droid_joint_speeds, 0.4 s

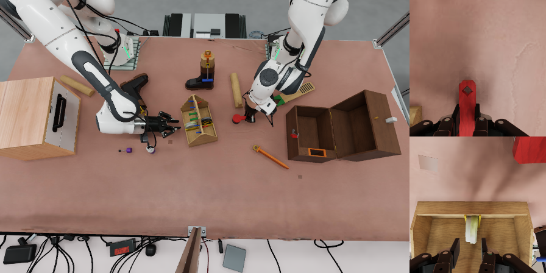R joints 1 37 25 -113 62 133 46, 486 -113 91, -23 79 -57, -96 -27 2, 34. L joints -36 19 3 -139 -4 158 -127, 411 257 32, 0 0 -100, 99 12 0, 22. Camera 836 32 936, -32 -1 -95, -2 100 0

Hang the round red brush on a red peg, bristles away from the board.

[0.00, 0.00, 0.00, 0.00, 0.00, 0.00, 0.00, 0.61, -0.03, 0.00, 0.02, 0.00, 0.03, -0.02, -0.04, 1.00]
